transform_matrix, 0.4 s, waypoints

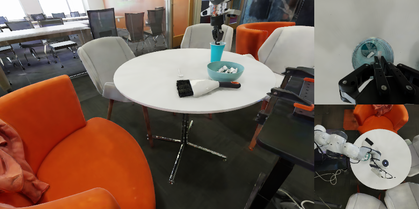R 595 -345 111, -13 -8 -99, -69 72 4, 11. Camera 186 618 359, 59 -58 -56, -73 -68 -6
matrix: -0.708 -0.693 -0.134 0.595 -0.690 0.720 -0.076 -0.345 0.150 0.039 -0.988 0.111; gripper: 0.011

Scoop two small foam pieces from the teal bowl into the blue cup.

matrix: -0.703 -0.700 -0.126 0.600 -0.690 0.714 -0.116 -0.358 0.171 0.006 -0.985 0.107; gripper: 0.027
